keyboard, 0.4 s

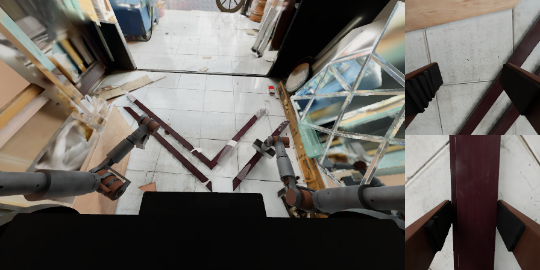R 432 919 438, 22 95 22, 72 -1 -70, 48. L -391 819 461, -30 95 6, 17 -1 98, 69. Base. Camera 972, 0 84 54, 100 0 0

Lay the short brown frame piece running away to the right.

R> a10 f1 x43 L> x1
